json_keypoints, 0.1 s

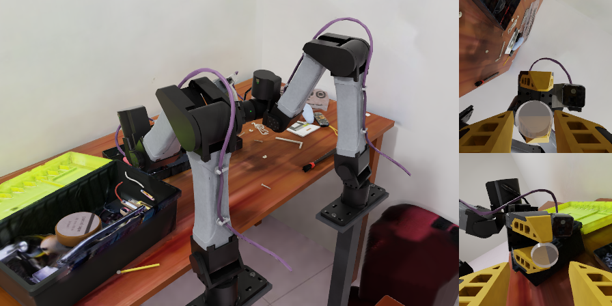R 325 -22 196, 22 97 4, 87 -18 -45, 50. L 334 29 182, 22 -96 -14, 49 -1 87, 32. Camera -482 670 733, 62 -60 -51, -69 -72 0
{"right": {"points": [298.8, -138.6, 191.8, 294.8, -15.3, 211.7, 355.6, -27.9, 180.5]}, "left": {"points": [307.5, 144.4, 198.7, 347.2, 28.3, 204.4, 321.4, 29.1, 158.7]}}

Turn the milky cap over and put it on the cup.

{"right": {"points": [298.7, -135.8, 188.9, 294.4, -12.4, 209.3, 355.8, -25.2, 176.8]}, "left": {"points": [307.4, 144.2, 205.7, 344.8, 27.8, 212.0, 322.0, 28.2, 169.2]}}
